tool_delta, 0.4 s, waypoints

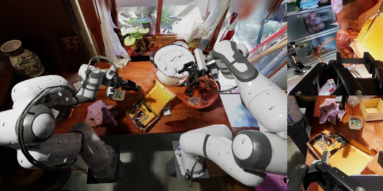R 206 737 536, -77 64 -3, -4 1 100, 88. L -36 812 514, 91 40 -12, -35 89 28, 46. Camera 1105, 0 87 50, 100 0 0

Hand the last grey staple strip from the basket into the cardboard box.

R502498497500497499501 L521506513467518511460
